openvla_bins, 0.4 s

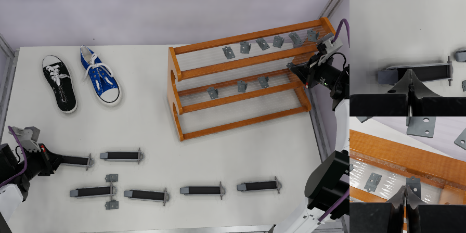R 371 -152 941, -56 -57 60, 82 -49 29, 3. L -373 132 991, 34 -43 84, 91 -7 -40, 0. Camera 1003, 4 -42 -91

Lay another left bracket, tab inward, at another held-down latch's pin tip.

127 128 129 129 128 128 0 128 128 128 128 128 128 0
